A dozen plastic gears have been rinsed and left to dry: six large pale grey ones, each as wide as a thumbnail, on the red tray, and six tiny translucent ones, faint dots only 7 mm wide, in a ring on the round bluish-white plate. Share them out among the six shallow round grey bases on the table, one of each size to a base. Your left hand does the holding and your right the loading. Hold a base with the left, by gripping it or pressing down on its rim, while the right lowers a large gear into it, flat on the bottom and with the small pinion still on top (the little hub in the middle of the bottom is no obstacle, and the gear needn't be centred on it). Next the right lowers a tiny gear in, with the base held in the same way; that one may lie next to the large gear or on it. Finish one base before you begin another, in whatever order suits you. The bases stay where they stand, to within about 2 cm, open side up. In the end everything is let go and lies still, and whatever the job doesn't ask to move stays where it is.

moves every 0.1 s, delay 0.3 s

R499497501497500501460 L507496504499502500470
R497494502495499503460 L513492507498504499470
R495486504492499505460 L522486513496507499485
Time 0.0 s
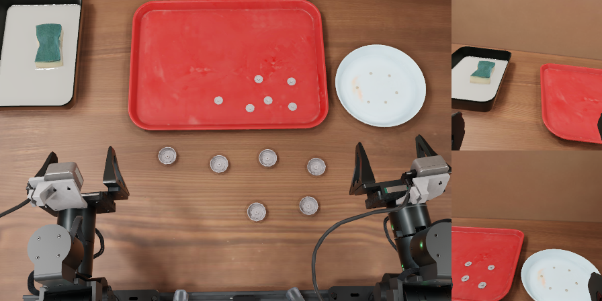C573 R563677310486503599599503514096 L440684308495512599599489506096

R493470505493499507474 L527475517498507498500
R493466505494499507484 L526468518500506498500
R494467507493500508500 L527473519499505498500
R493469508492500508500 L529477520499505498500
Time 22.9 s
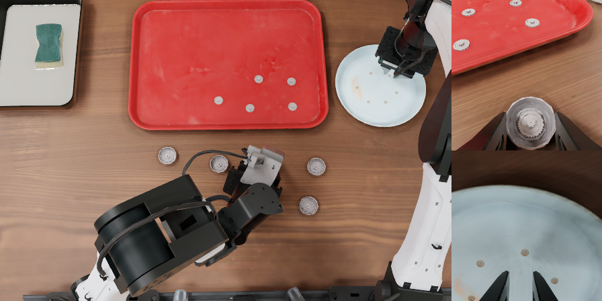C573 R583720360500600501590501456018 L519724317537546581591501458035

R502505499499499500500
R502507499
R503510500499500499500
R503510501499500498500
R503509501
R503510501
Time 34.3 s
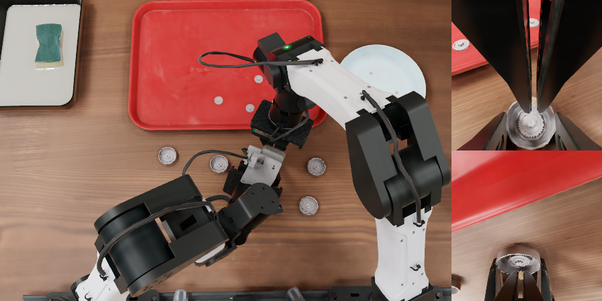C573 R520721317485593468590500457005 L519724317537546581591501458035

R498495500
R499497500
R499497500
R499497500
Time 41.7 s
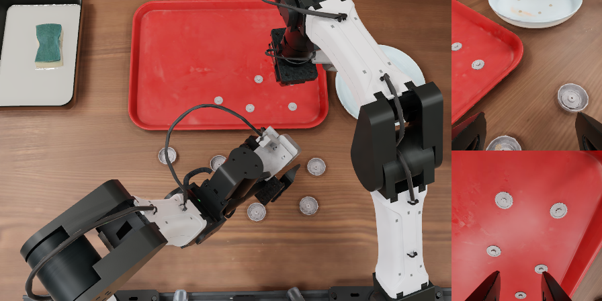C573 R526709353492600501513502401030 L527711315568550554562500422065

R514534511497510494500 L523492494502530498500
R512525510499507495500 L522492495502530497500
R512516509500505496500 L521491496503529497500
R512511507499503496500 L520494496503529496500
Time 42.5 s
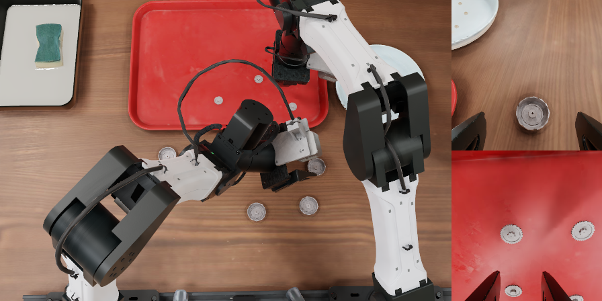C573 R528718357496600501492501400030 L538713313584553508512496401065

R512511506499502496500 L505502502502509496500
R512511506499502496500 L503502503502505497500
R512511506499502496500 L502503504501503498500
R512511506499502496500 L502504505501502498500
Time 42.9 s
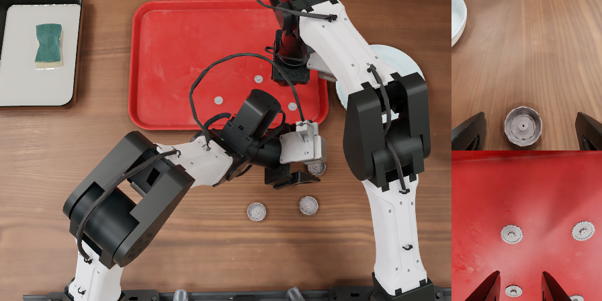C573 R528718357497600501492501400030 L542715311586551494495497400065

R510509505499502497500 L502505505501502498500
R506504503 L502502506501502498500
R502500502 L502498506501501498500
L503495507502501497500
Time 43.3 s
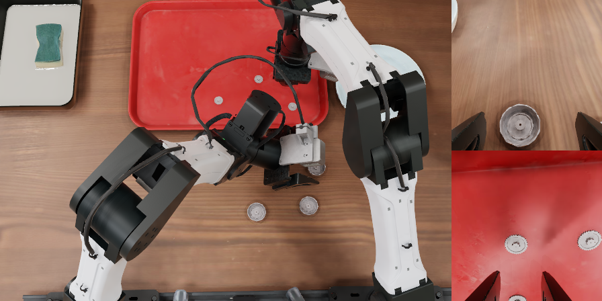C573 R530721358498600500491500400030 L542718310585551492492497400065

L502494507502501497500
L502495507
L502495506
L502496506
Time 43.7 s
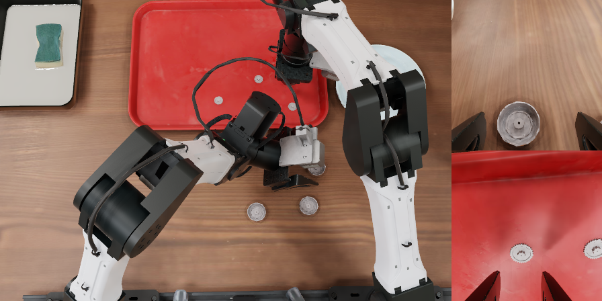C573 R531721359499600501491501400030 L542719310585551491492497400065

L502496506
L502496507
L502496506
L502496506
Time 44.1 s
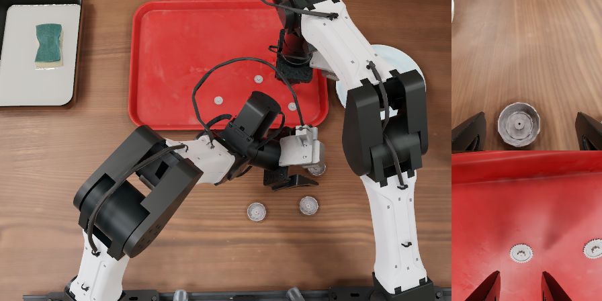C573 R531721359500600500490500400030 L542719310586551491491498400065

L502496506
L502496506
L502496506
L501496505
L501497504
L501498502
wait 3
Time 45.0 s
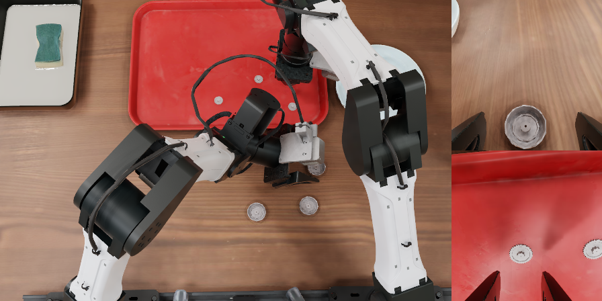C573 R531721358500600500490500400030 L542718311586550491491499400065

R501503499 L501502502
R502505498499500499500 L502503502
R503508497 L502504503
R504511497498500497500 L502502502
R505512496498500497500
R504512497498500497500
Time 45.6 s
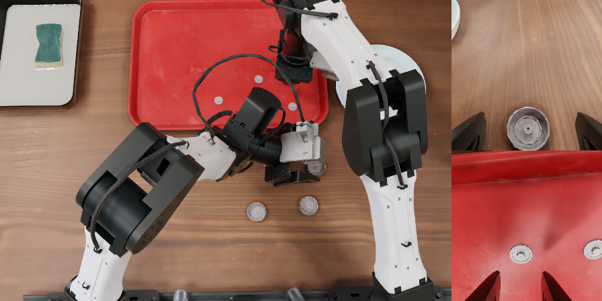C573 R531721358500600500490500400030 L543718312586550491491499400065

R503510497
R502510497
R502509497498500499500
R502510495
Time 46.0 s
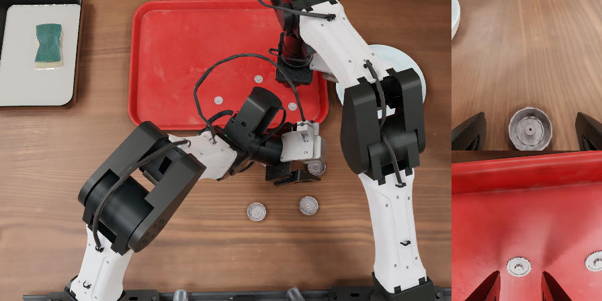C573 R532724358502600499490499400030 L543719312586550491491499400065

R501511495
R501509496498500499500
R500500500500500500500
hold
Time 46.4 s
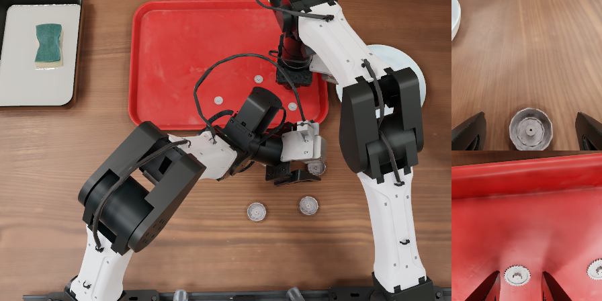C573 R532725358503600498490498400030 L543719312586549491491499400065

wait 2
R500501501 L500503500
R500503500 L499506500
R500503499499500500482 L499508500
R500503499499500500482 L499509499
R500503499499500500490 L499508499
R500503499 L498508499
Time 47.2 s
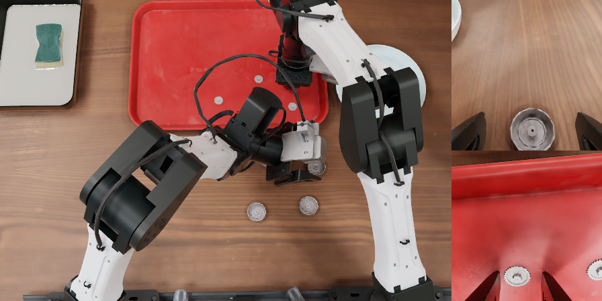C573 R532725358503600498490498400026 L543719313587549492491499400065

R500503499 L498508499
R500503499 L498508499
R499488502503500501506 L498508498
R498474506506500502500 L498506498
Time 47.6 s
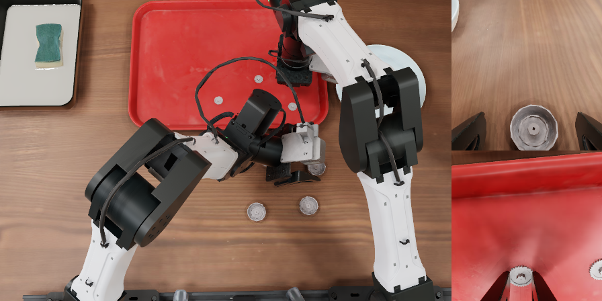C573 R532725358503600498490498400017 L544722313587549492491499400065

R498470506507500502500 L498505498
R501458498508500504500 L497504498
R504447490510500506500 L497504498
R505451487508500506500 L497503498
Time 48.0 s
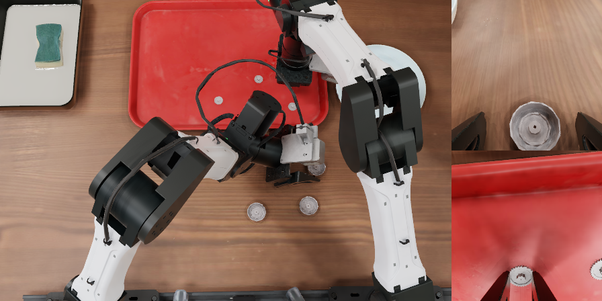C573 R532725358503600498490498400017 L544723313587549492491500400065

R508463478506499509500 L497503498
R510479467503499511500 L498503498
R513485456500498512500 L498503498
R512484455501497513500 L498503498
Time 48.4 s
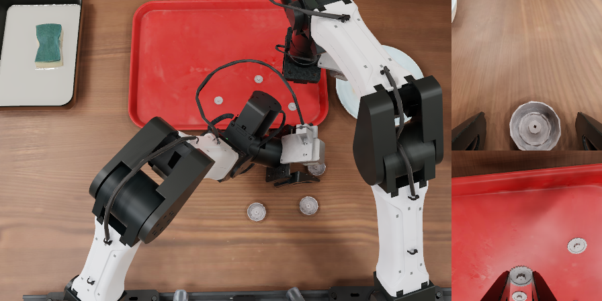C573 R534714356500600506489506401017 L544723313587549492491500400065

R510484456502496514500 L497503498
R509487455502495514500 L498503498
R509490454502495514500 L498503498
R508493453502495514500 L498503498
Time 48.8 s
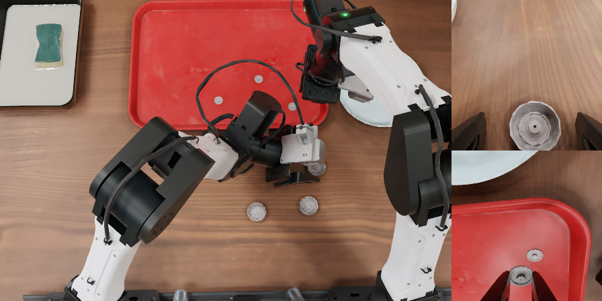C573 R540712346493600506487505401017 L544723313587549492491499400065

R508494454502495515500 L498503498
R505498454502495515500 L498503498
R502502456502495514500 L497502498
R499503460502495513500 L498502498
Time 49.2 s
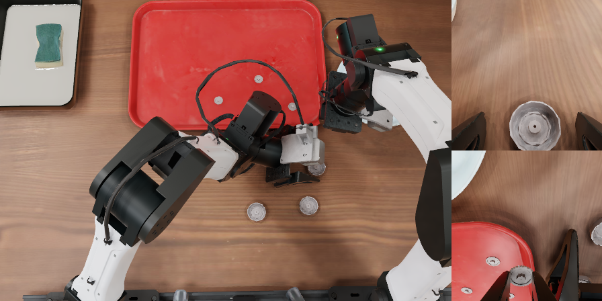C573 R545711332482598507486505401017 L544723313587549492491499400065

R497502470502495511500 L498502498
R492504478502495510500 L498502498
R489507483503496508500 L498502498
R488508483502496507500 L498502498
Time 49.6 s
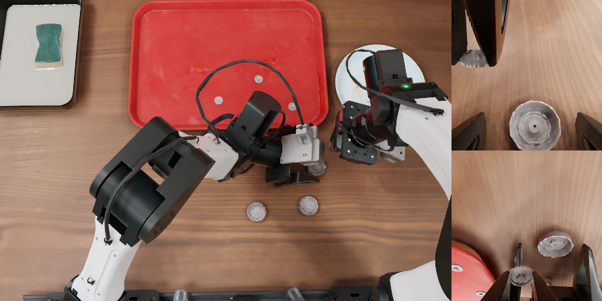C573 R549713318470595507486502401017 L544724313587549492491499400065

R489506485502497506500 L498502498
R489503489502497505500 L498502498
R488502491502497504500 L498502498
R488503492502497504500 L498502499
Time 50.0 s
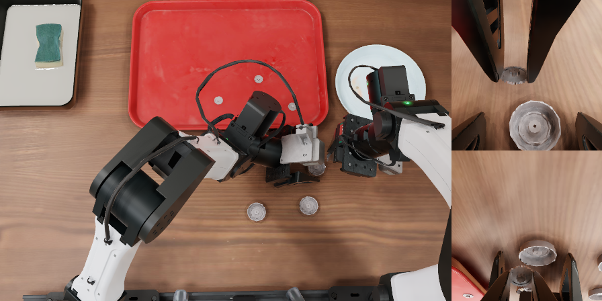C573 R548717314466594507487503401017 L544724313587549492491499400065

R487504491501498504500
R486506490500498504500
R487504490499498503500
R490503489498498503500 L499500500499500500465
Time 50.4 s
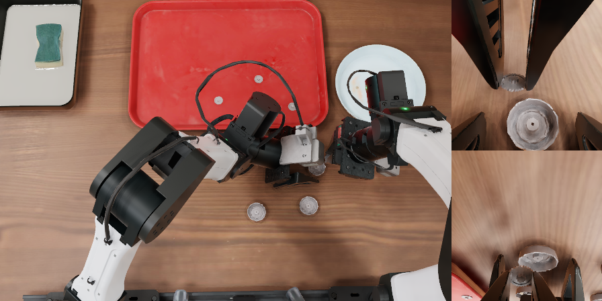C573 R548718314465593509487504401017 L543724313587549491491499400065

R491503489498498503500 L499500499499500500465
R492503489498498503500 L500500499499500500484
R492503489499497503500
R492503489499497503500
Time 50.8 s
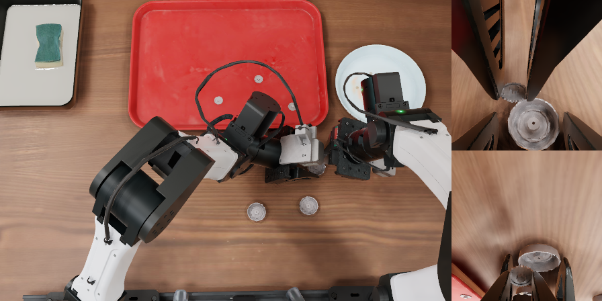C573 R546719315464593510487506401017 L543724313587549492491499400041

R492503489498497503500
R492503489498497503500 L500500499500500500506
R492502490499497503500
R492502490499498503500
R492502490499497503500
R492502490499497503500
R492502490499497503500
R492502490499498503500
R492502490499497503500
R493501492499498502500
R494500493500498502500
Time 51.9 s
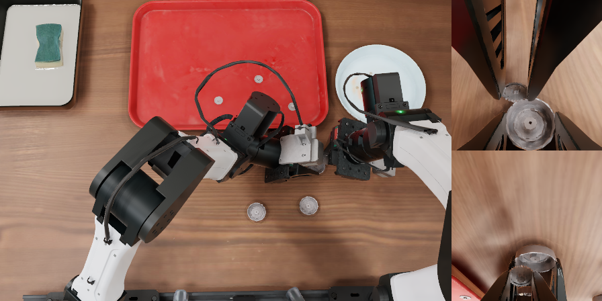C573 R546720314464593509487505401017 L543724313587549492491499400035

R494500493
R495500494
R495500494
R494500494
R494500494
R495500494
R495499494
R495499494
R495500494
R495499494
R495499494
R495499494
R495500494
R495499494
R495499496
R496498497
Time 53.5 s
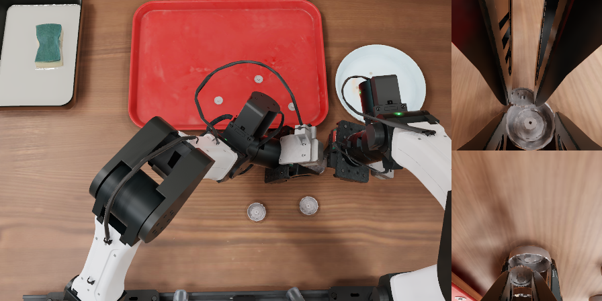C573 R546720313463593509488504401017 L543724313587549492491499400035

R496498497
R496498497
R496498497
R495498499500499502500
R494498501501499503500
R493499501500499504500
R493501500499499504500
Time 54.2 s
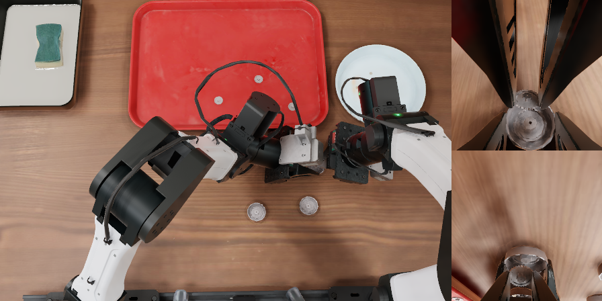C573 R545720313463593508488504401017 L543724313587549492491499400035

R494503499498499503500
R495506500498499503500
R496506501
R496507501498499502500
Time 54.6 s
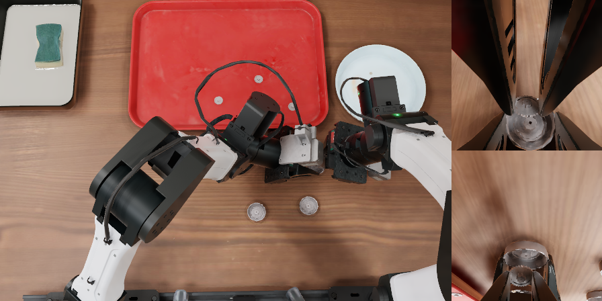C573 R544720313460592508489503401017 L543724313587549492491499400035

R497506501
R497506501
R498505501499500501500
R498505500
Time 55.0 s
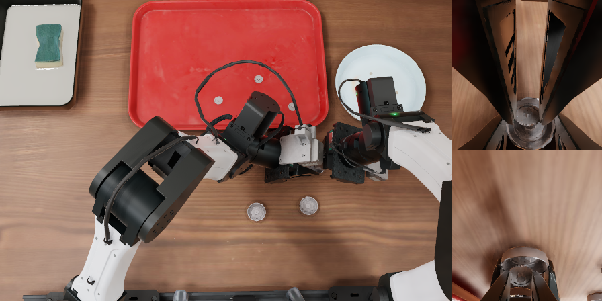C573 R543722313459591506489502401017 L543724313587549492491499400035

R499506498497500500500
R499507498497500500500
R500508498497500499500
R501508498497500499500
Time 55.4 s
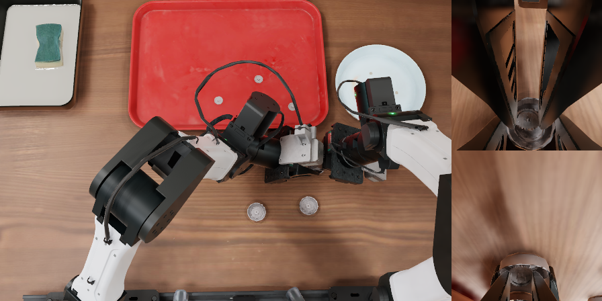C573 R543723313458591505489500401017 L543724313587549492491499400035

R500500500500500500500
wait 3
R500500500500500500514
hold
R501501500500500499496
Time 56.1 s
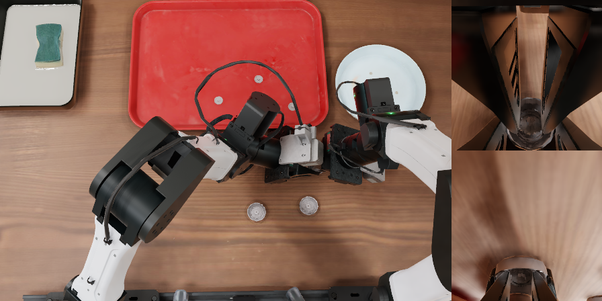C573 R542724312458590504489499401017 L543724313587549492491499400035

R502501500
R502501500
R502501500
hold
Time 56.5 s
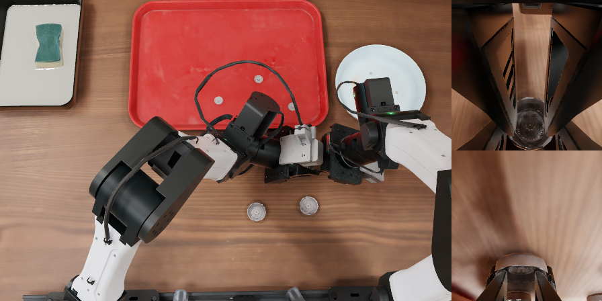C573 R542724312457590504489499401019 L543724313587549492491499400035

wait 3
R503494503503500498500
R504487505506500498500
R513476505508500498500
R523467505509500499500
R531470512508500497500
R536474524508499495500
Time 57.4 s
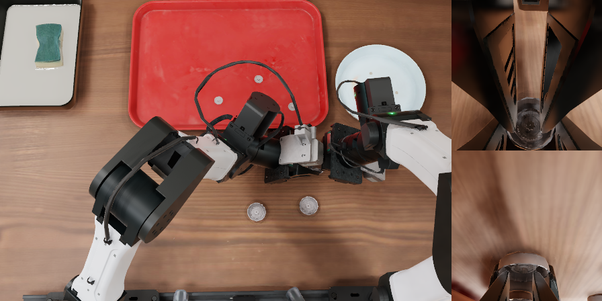C573 R543722313458591505489501401017 L543724313587549492491499400035

R534476531509498494500
R535481534507497492500
R536489534503497490500
R535493534501498489500
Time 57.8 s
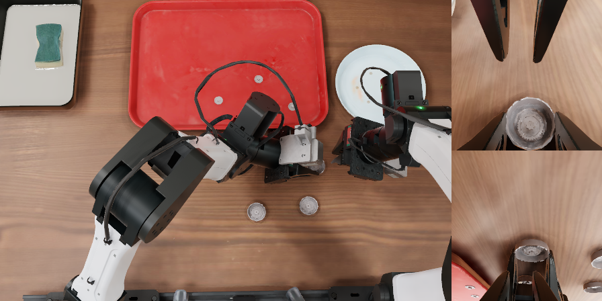C573 R551714315461592510487505401017 L543724313587549492491499400035

R536495535501498488500
R537496536500499487500
R537497535500499487500
R538499535499499486500
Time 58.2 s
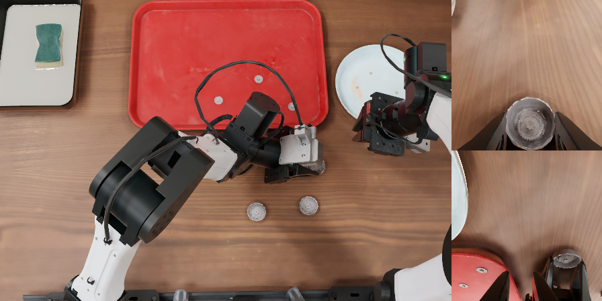C573 R561711325468594511488507401017 L543724313587549492491499400035

R538499536499500486500
R538501535499500487500
R538504533498500487500
R537506530498500487500
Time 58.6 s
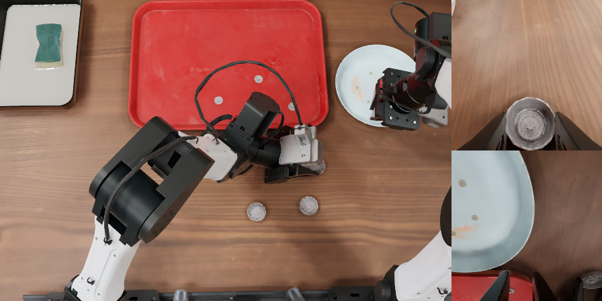C573 R570710335480598509489506401017 L543724313587549492491499400035

R534508528498500488500
R527505520498500491500
R523507515498500493500
R520509512498500494500
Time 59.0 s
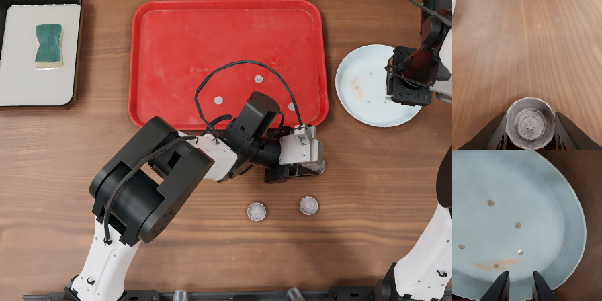C573 R578712345490599506490505401017 L543724313587549492491499400035

R518511510498500495500
R516510508498500496500
R513508505
R512507504
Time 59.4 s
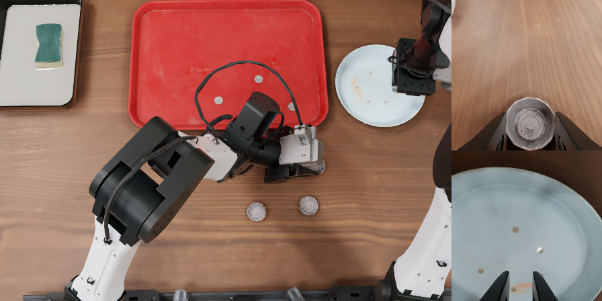C573 R583715350498600504490503401017 L543724313587549492491499400035

R510508504
R510510503
R509512503499500499500
R509510501
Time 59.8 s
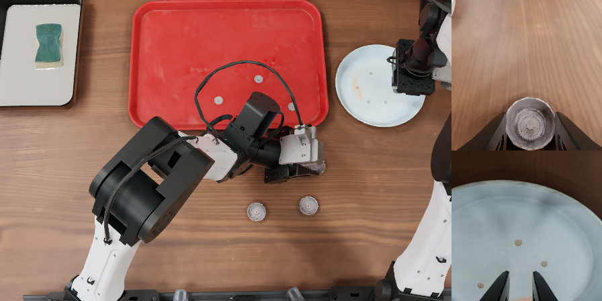C573 R585717351500600502490502401017 L543724313587549492491499400035

R509508501
R509504501
R509503502
R509503502
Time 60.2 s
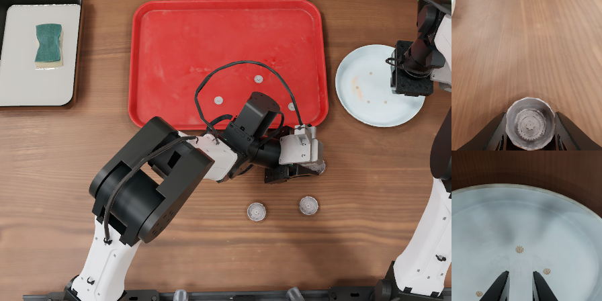C573 R585719351500600501490501401017 L543724313587549492491499400035

R509503502
R509503502
R509503502
R509503502
R509503502
R509503502
R509503502
R508503502
R505501503
R502499503
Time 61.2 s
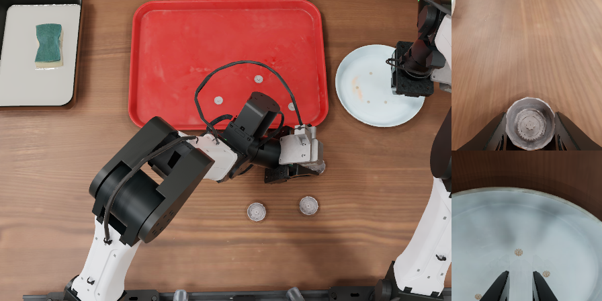C573 R585720351500600501490500401017 L543724313587549492491499400035

R501498503
R501498503
R501498503
R501498503
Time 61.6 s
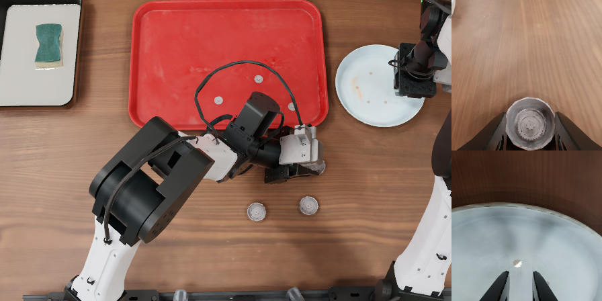C573 R587721351500600500490500401017 L543724313587549492491499400035

R501498503
R501499503
R500499502
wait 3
R500503499499500500500
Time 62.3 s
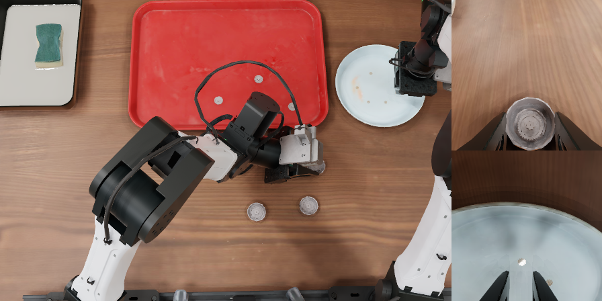C573 R587720352500600501490501401017 L543724313587549492491499400035

R500506498
R500508497498500500500
R500509497
R500510496497500500500
R500510496
R500509496
R500508496498500500500
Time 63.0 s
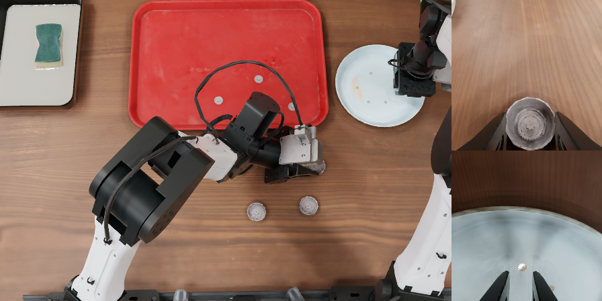C573 R587722352501600500490500401017 L543724313587549492491499400035

R499508495497500500500
R499509494496500500500
R499508494497500501500
R499509494497500501500
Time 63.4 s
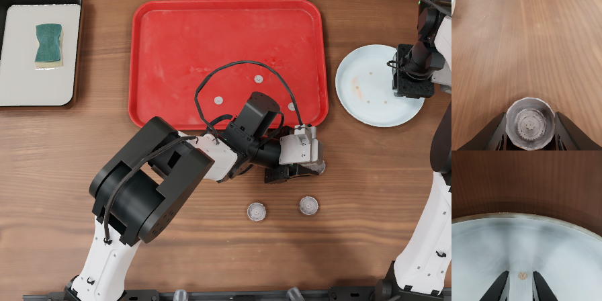C573 R587724352501600499490499401017 L543724313587549492491499400035

R500500500500500500500
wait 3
R500501500
R500502499
R500502499499500500483
R500502499499500500483
R500502499
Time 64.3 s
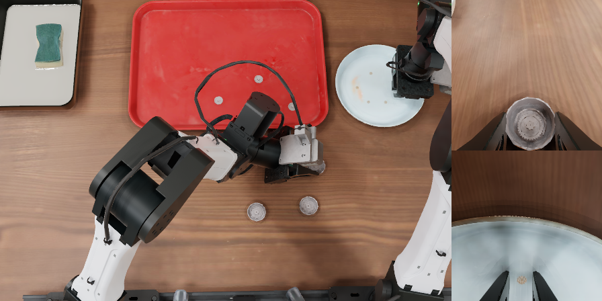C573 R587725352501600499490499401017 L543724313587549492491499400035

R499502498
R499502497
R499502497
R499502497
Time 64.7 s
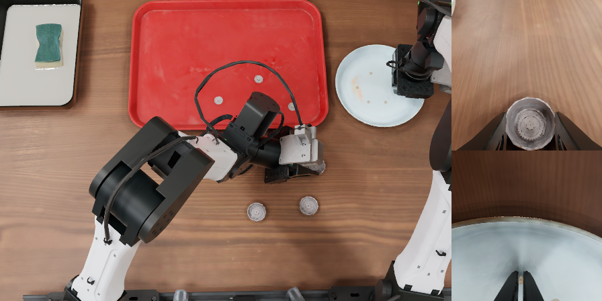C573 R587725352501600499490499401005 L543724313587549492491499400035

R499502497
R499502497
R500487501503500500496
R501473506507500499496
R496460499509500500496
R491448491510500502496
R481451479509500505496
R472464471506500509496
R467479467503499511496
R464487466502499513496
R461488466503499514496
